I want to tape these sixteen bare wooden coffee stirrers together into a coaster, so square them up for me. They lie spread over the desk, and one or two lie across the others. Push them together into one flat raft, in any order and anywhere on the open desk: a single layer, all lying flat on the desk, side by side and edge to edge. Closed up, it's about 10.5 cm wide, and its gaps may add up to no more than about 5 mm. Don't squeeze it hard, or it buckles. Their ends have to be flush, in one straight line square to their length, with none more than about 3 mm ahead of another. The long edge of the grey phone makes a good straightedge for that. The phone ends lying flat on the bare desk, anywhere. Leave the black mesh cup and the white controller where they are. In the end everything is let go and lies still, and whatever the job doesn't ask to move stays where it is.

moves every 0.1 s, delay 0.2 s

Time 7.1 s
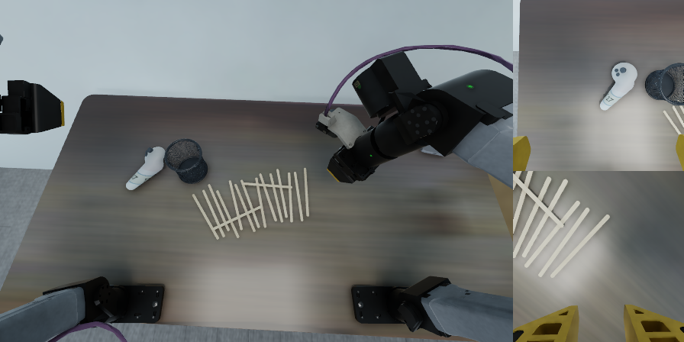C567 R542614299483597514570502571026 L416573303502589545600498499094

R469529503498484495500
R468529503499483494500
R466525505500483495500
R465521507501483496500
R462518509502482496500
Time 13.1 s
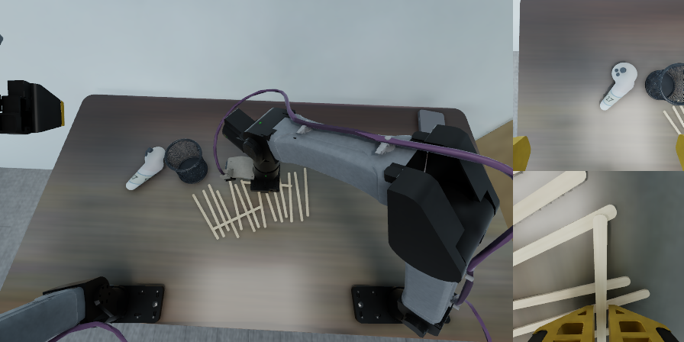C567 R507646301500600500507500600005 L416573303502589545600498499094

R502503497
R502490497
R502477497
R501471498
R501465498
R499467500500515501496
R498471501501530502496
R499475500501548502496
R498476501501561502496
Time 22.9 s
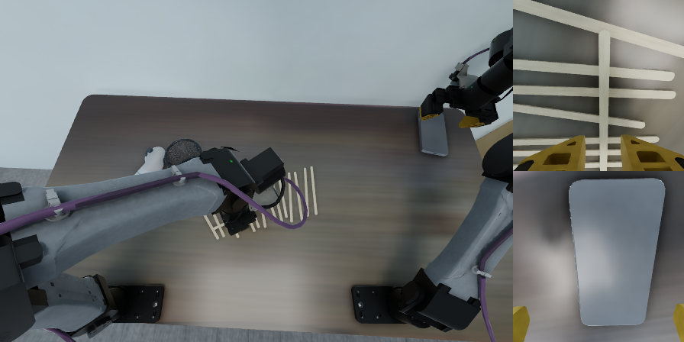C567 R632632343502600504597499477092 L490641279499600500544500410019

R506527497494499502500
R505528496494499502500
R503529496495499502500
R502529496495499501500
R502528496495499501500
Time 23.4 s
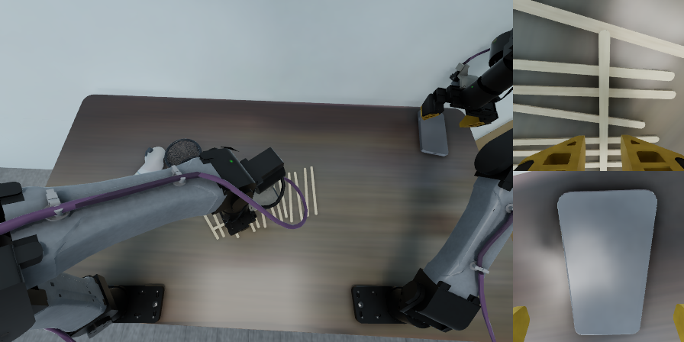C567 R633634344501600504597499477092 L490641279499600500544500410019

R503527497496499501500
R503524499497499501500
R503524499497499501500
R503523499497499501500
R503521499497499501500
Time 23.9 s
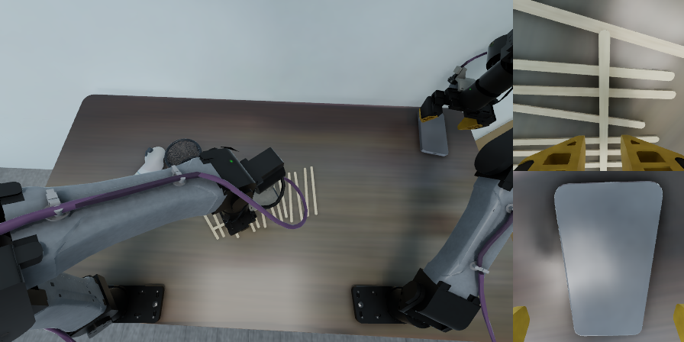C567 R633635343501600502597500477092 L490641279499600500544500410019

R502519499497499501500
R501513499
R500505499
hold
R500498500
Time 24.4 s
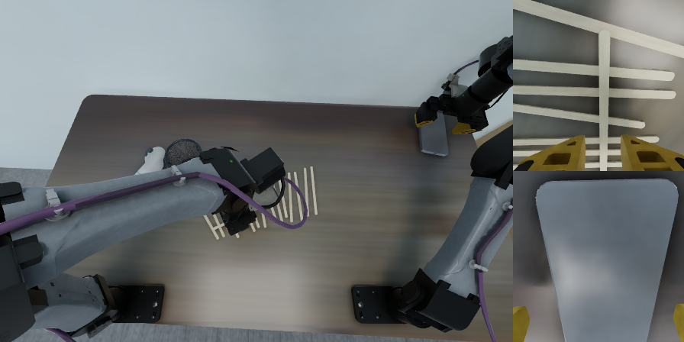C567 R633641343499600499598500478092 L490641279499600500544500410019

R500497500
R500497500
R500497500
R500497500
R500497500
R500497500
R500497500
R500497500
R500498500 L500503500
R500497500 L501506500
R500498500 L501509500
R500498500 L501512500
R500498500 L500513499
R500498500 L499515499
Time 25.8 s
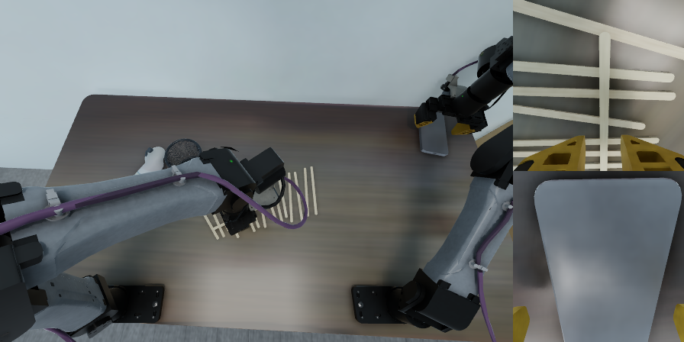C567 R633642343499600499598501478092 L491642280500600501544501410019

R500498500 L499515499
R500498500 L499514499
R500498500 L499512499
R500498500 L499510499
R500498500 L499508499
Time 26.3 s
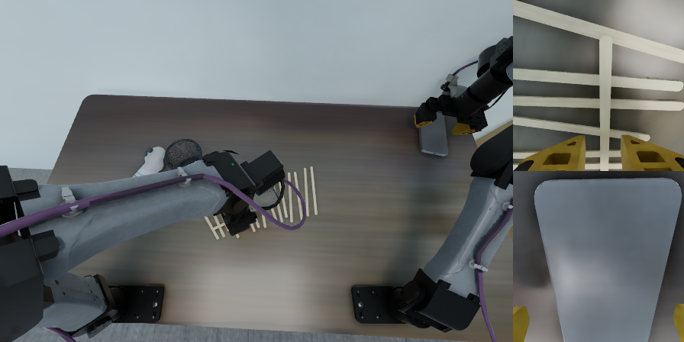C567 R633642343499600499598501478092 L490644279500600500544501410019

R500498500 L499508499
R500498500 L498508498
R500498500 L498508498
L498506499
L500503499
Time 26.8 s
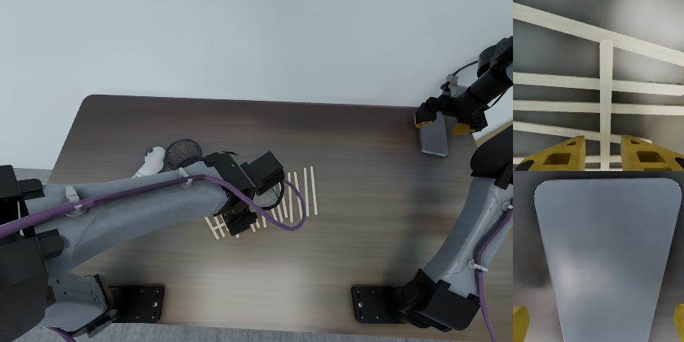C567 R633642343499600499598501478092 L490646279500600500544501410019

L499503499
L499503499
L499503499
L498503498
L498503498
L498503498
L498503498
L498503499
L498503499
L498503498499499501480
L498503498499499501481
L498503498499500501494
L498503499
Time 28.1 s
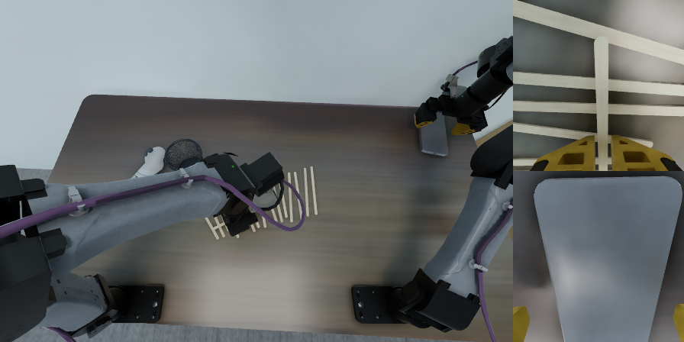C567 R633642343499600499598501478092 L490646279500600501544501410005

L498503499
L498503499
L498490498
L498477498
L500471499
L499465500
L502467501500511499496
L503470502501522498496
L503474502501536497496
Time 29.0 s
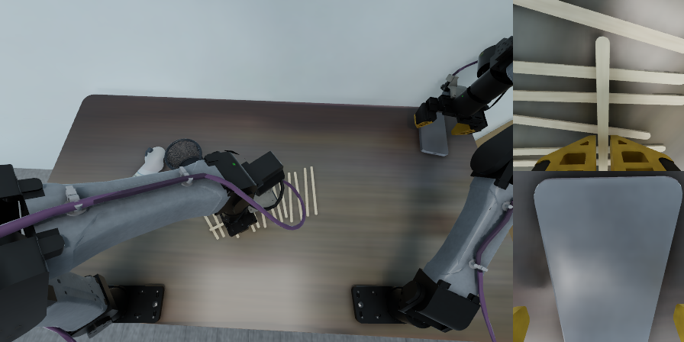C567 R633642343499600499598501478092 L489644279497600499543500410005

L504475503501545497496
L505475504502552496496
L505475504502555496496
L498471504502550496496
L490466504502543496496
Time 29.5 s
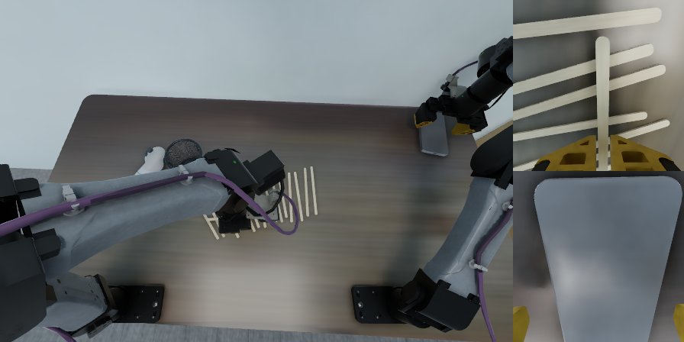C567 R633641343499600499598501478092 L489643278496600498495497400005

L476466504502538496496
L462467503502535496496
L466474501501525498496
L465480499501525499496
L464484499501527498496
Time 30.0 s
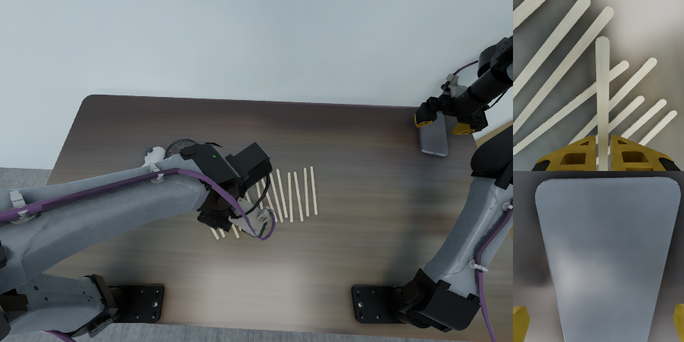C567 R633641343499600499598501478092 L480639280498600499454498411005

L470485498501522498496
L474484502503524497496
L478485503503527496496
L482487501503522497496
L487492504504521496496
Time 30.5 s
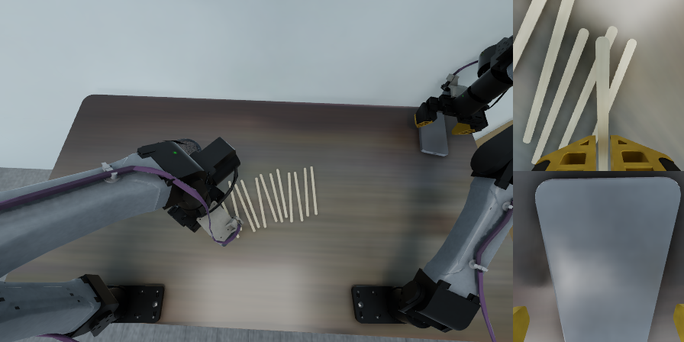C567 R633641343499600499598501478092 L468639278497600496432495427005

L494496505504520496496
L494499505504520496496
L497496507505515496496
L500495508505511496496
L503495508505507496496
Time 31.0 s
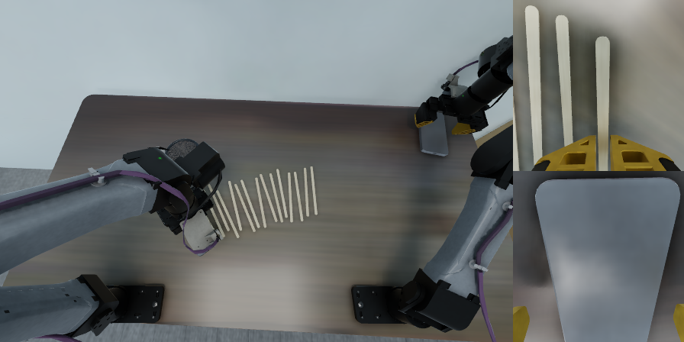C567 R633641343499600499598500478092 L463643277496600495418494443005

L503496508505504496496
L502497507504502497496
L502495506504501497496
L502496506503501498496
L501497505503501498496
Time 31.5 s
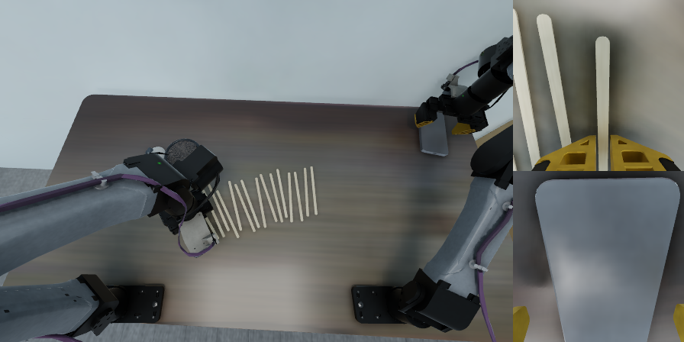C567 R633641343499600499598500478092 L463645278498600497415497447005

L501496505502501498496
L501495505
L501494504
L501494505
L501494505
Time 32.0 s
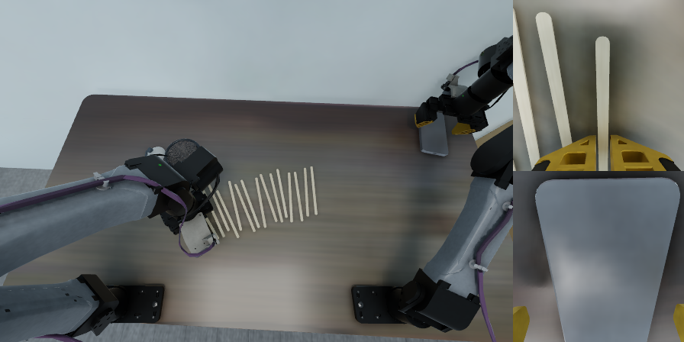C567 R633641343499600499598500478092 L463646278499600498415498448005

L501494505
L501494505
L501494505
L501494505
L501494505
L501494505
L501494505
L501494505
R501502499 L501494505502500498514
R503504499 L501494505502500499512
R503507499 L501494505502500498509
R504510498 L504494506503501497500
R504512498 L505481507503501497500
R503513499 L505467507503501497500
R503511500500500500492 L505454507504501497500
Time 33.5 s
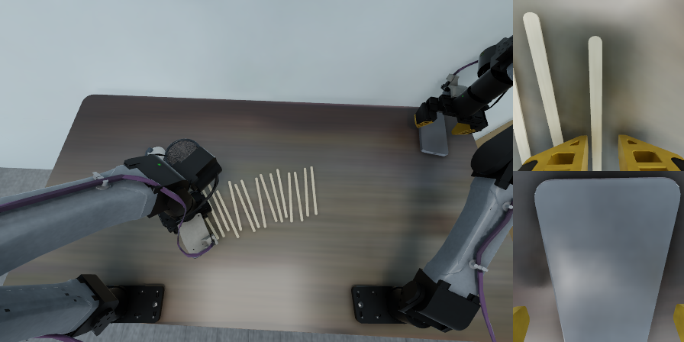C567 R634642343499600499598501478092 L462646277497600497415496447016

R503510500501500500492 L505441507504501497500
R502510500500500500495 L496435504503493498500
R502509499 L487435501501485499500
R503508500 L484450497499485500500
R503508500 L477453496499483501500
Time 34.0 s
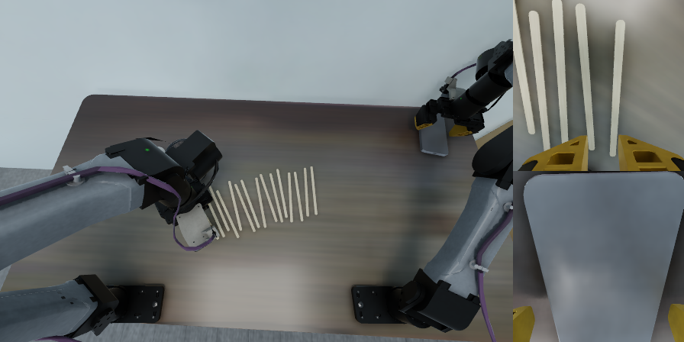C567 R634643342499600499597501478085 L464633281500600501417501444016

R502508500 L472453496499481500500
R502507499 L474453498500482500500
R501506499 L471450499502481499500
R501503500 L469451498501481499500
L468453497501482499500
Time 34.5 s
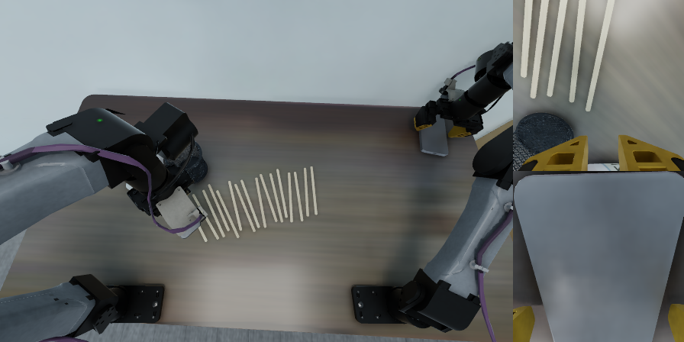C567 R634645343499600499597501477085 L456622284499600499431499428016

L464456498501480499500
L461460497501479499500
L469467495501483499500
L469472495502482499500
L467477496502480499500
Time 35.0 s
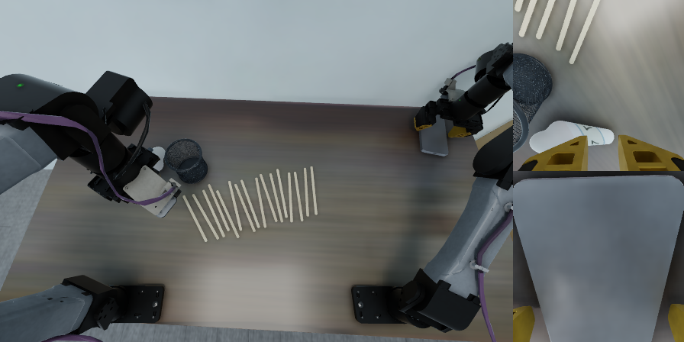C567 R634645343499600499597500478085 L442613287499600498452498412016

L459478499503476499500
L457478501503474499500
L461478501503477500500
L468478501503480500500
L474480500503483500500
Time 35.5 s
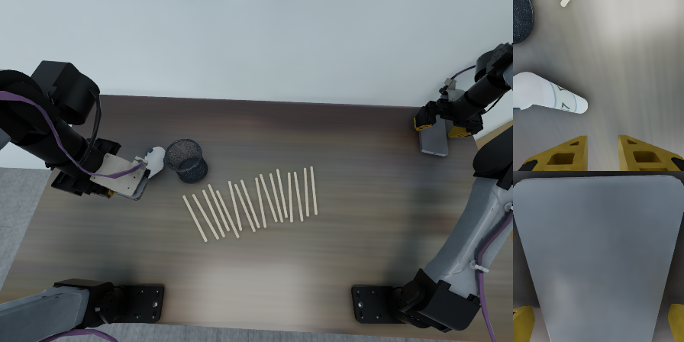C567 R634645343499600499597500478085 L427612289500600498480498402016

L484483498502489500500
L486484498501488500500
L488483499502488500500
L487483499502487500500
L488482499502488500500
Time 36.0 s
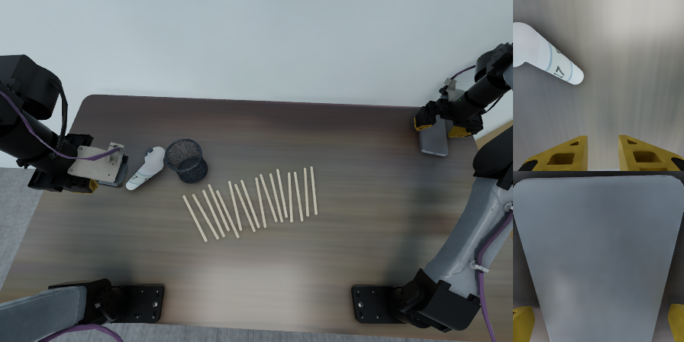C567 R634645343499600499597500478085 L419612291500600498496498400016

L491482499502489500500
L491482499502487500500
L492483498502485500500
L491483498502483500500
L493483498502486500500
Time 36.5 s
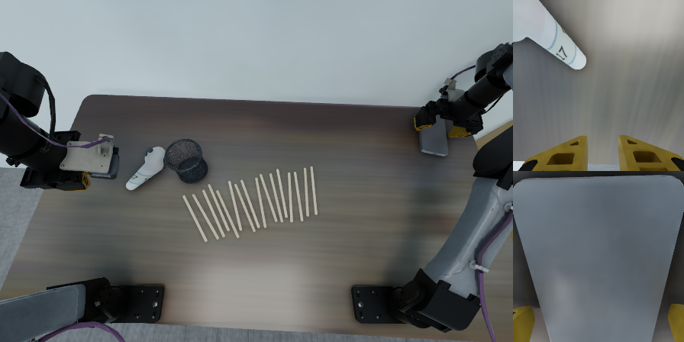C567 R634645343499600499597500478085 L415612292500600498510498401016

L496482498502490500500
L499482497503494500500
L500482497503496500500
L500483496502497500500
L500483496502497500500
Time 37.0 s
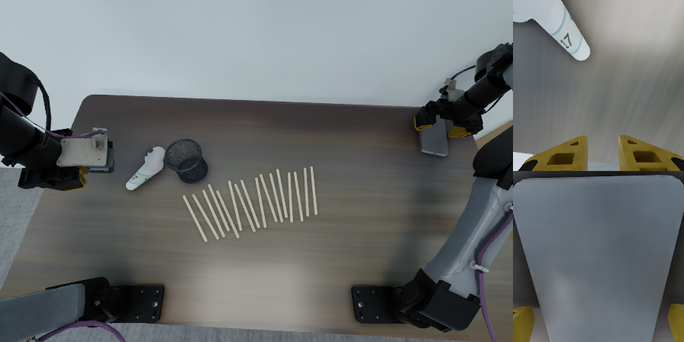C567 R634645343499600499597500478085 L413612292500600498520498402016

L500484496502498500500
L500489495
L501492495
L501495497
L501497500
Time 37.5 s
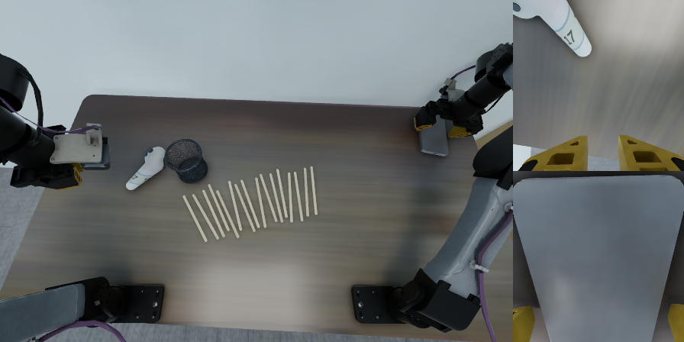C567 R634645343499600499597500478085 L413608291500600499522499402016

hold
L500500502
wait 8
R500501500500500500495
R500501500500500500495
R500501500500500500460
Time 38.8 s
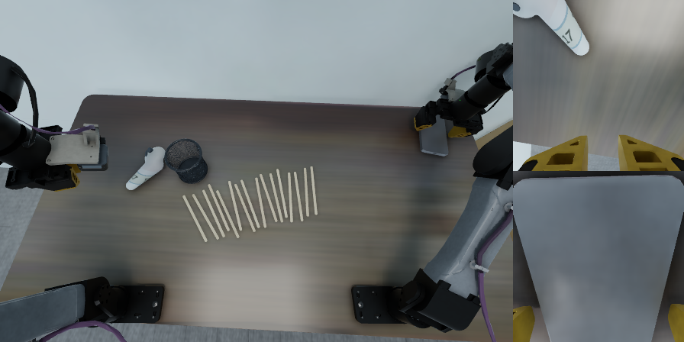C567 R634645343499600499597500478083 L413607291500600499522499402016

R500500501500500500460
R500500501501500499460
R500500501501500500460
R500500501500500500460
R500488501
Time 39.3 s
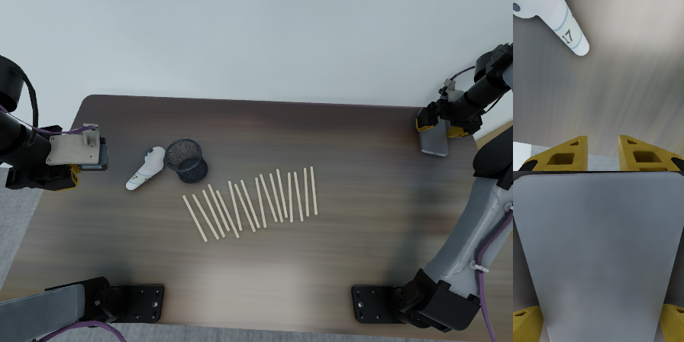C567 R634645342499600499597501478073 L413607291500600499522499402016

R500475501
R492462498501498500490
R483454494501496501490
R470459486500495502490
R461455483502495502490
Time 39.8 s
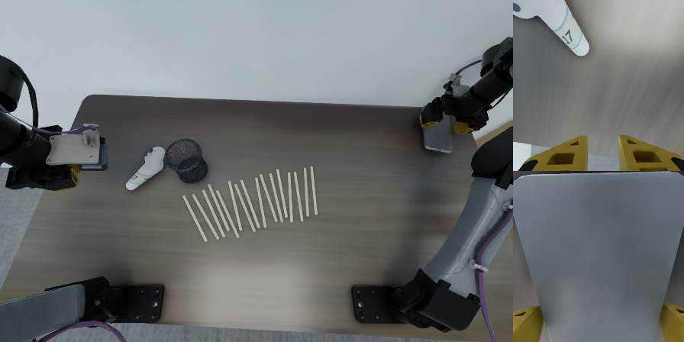C567 R634641342499600498597501478073 L413607291500600499522499402016

R459453488505494501490
R459458497509495499490
R460470500511496499490
R458479495509497500490
R469482501509498500490
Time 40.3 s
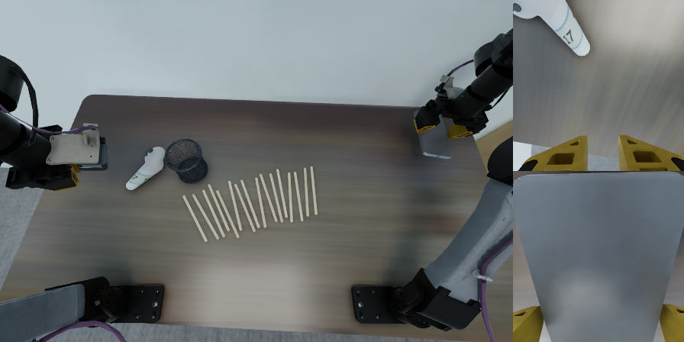C567 R619633332496600491599502485073 L413607291500600500522500402016

R469481504511499500490
R466481503511499500490
R458482496510499501490
R465480502510499501490
R465481502511499502490
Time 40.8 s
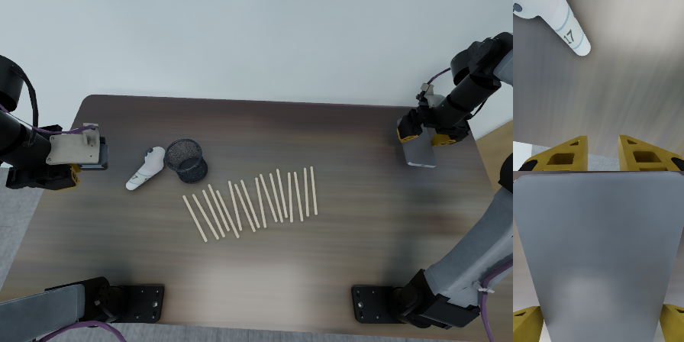C567 R606633325497599490599502490073 L413607291500600500522500402016

R464483500511500502490
R458485494509499503490
R464483499509499503490
R464483501510500504490
R463485498509500504490
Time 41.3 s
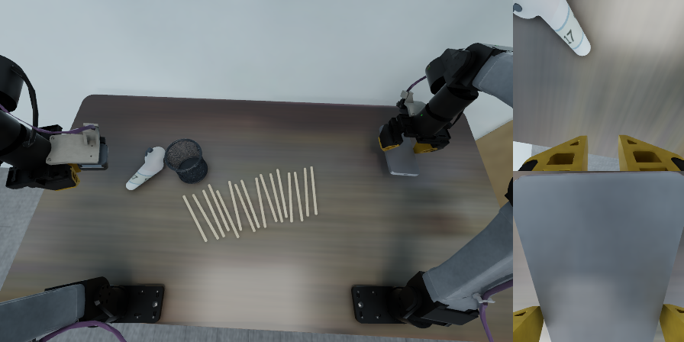C567 R593633320497600491600503495073 L413607291500600500522500402016

R457486492508500504490
R462485497508499504490
R462485497508500504490
R462487495508500504490
R457488490508500504490
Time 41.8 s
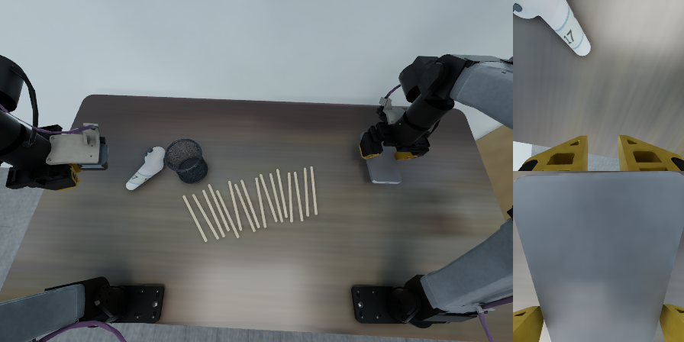C567 R580633315496600493600504499073 L413607291500600500522500402016

R463487494508500504490
R462487495508500505490
R462488495508501505490
R456490490507500505490
R462489493506500506490
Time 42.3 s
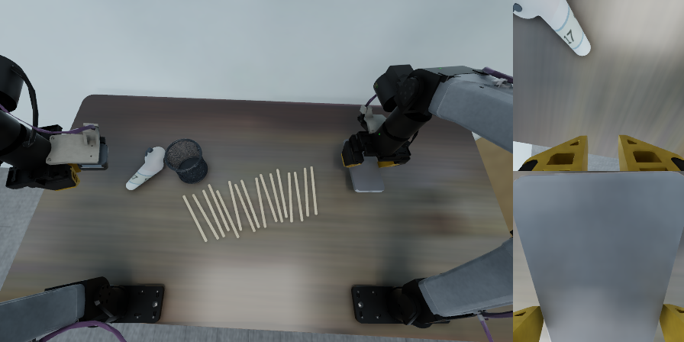C567 R568633309496600494600504502073 L413607291500600500522500402016

R461488493506501506490
R461489492506501506490
R456490488506500506490
R461489491506500506490
R461489492506501507490
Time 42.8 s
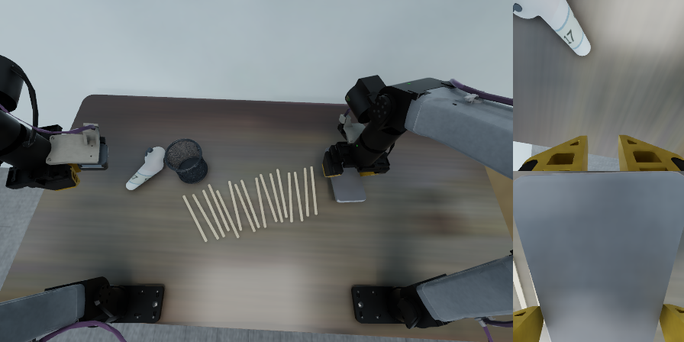C567 R555634302496600493600504508073 L413607291500600500522500402016

R460488491506501507490
R454488487505500507490
R460488490505500507490
R461488490505501508490
R460487489504502508490
